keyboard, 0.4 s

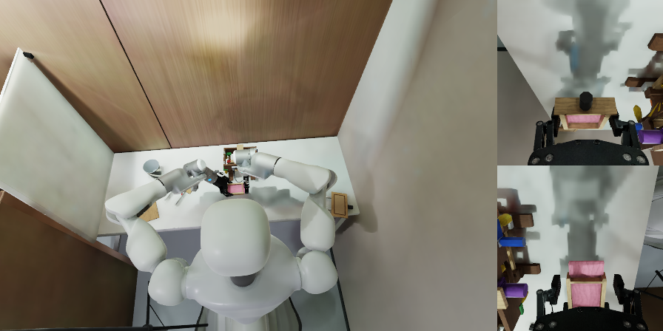R -39 1136 586, -1 100 0, 6 0 -100, 68. L -123 1166 581, 50 86 3, -7 0 100, 60. Camera 1298, -2 85 52, 100 3 0

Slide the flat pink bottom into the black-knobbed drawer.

R> d10 r2 w5 k1 e7 j4 x39 L> d6 s8 q8 x41
